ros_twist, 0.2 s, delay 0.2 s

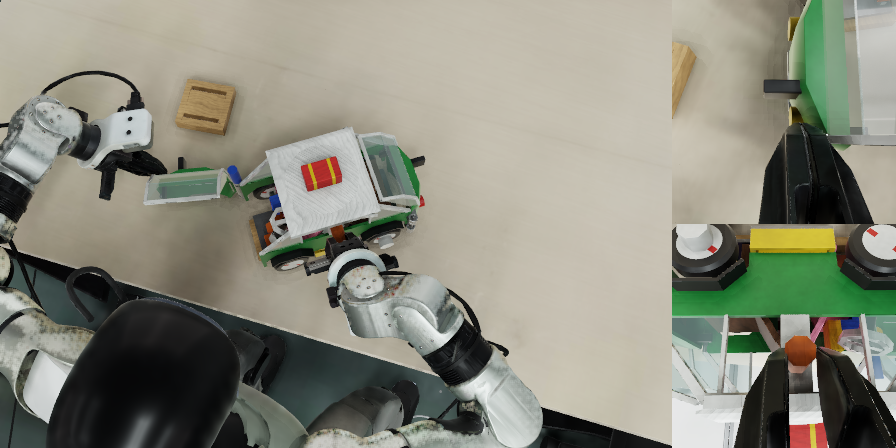R 274 -47 126, 52 40 -75, -62 78 -1, 16. L 288 228 80, 20 -62 -76, -90 -42 10, 0. Camera 55 -128 928, 28 11 -95, 36 -93 0

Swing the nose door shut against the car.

right_twist: {linear: {x: 0.000, y: 0.000, z: 0.000}, angular: {x: 0.00, y: 0.00, z: 0.00}}
right_gripper: {position: 0.000}
left_twist: {linear: {x: -0.077, y: -0.057, z: 0.006}, angular: {x: -0.02, y: 0.02, z: 0.00}}
left_gripper: {position: 0.000}
